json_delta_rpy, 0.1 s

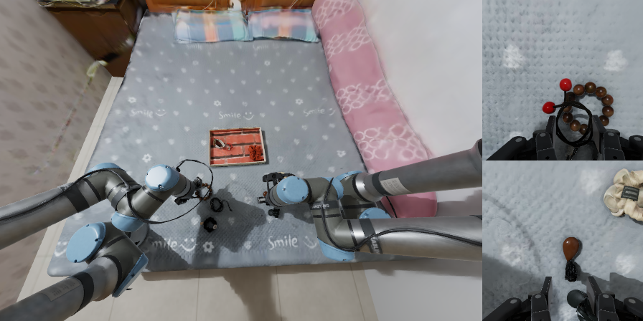R 118 -159 77, 0 0 -100, 9 -100 0, 44. L 166 205 87, 0 0 -100, 74 -67 0, 44. Camera 72 -3 766, 35 -4 -94, -5 -100 2

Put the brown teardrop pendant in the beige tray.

{"right": {"position": {"x": -0.5, "y": 0.3, "z": 0.1}, "rotation": {"roll": -0.2, "pitch": -0.3, "yaw": 0.2}}, "left": {"grip": 0.05}}
